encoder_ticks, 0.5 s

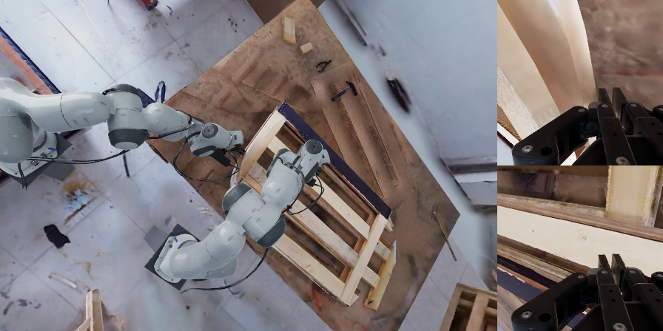R joints 32 27 -49 -112 -16 145 0, 644 -612 215, 15 -52 -84, -1 85 -53, 9. L joints -43 64 -13 -76 -12 184 -31, 556 -302 52, 37 -61 -70, 12 78 -61, 9. Camera -12 8 1405, 36 -26 -90, 55 -72 43
2416,2356,1490,772,1861,3695,2044,9,1557,2771,1905,1183,1906,4137,1694,9

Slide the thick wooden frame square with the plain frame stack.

2416,2356,1490,772,1861,3695,2044,8,1526,2789,1929,1229,1902,4126,1675,9
